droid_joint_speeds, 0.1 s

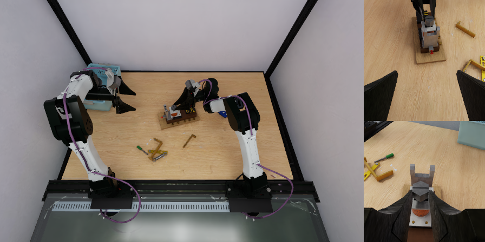R joints 21 139 82 65 -88 8, 393 24 121, -32 95 1, 95 31 2, 24. L joints 12 116 94 -85 76 106, 374 226 193, 13 -96 -24, -99 -14 2, 89. Camera -119 -3 849, 50 0 -86, 0 -100 0

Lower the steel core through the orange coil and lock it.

[0.00, 0.04, 0.03, 0.19, -0.01, 0.16, 0.89, 0.00, 0.00, 0.00, 0.00, 0.00, 0.00, 0.00]
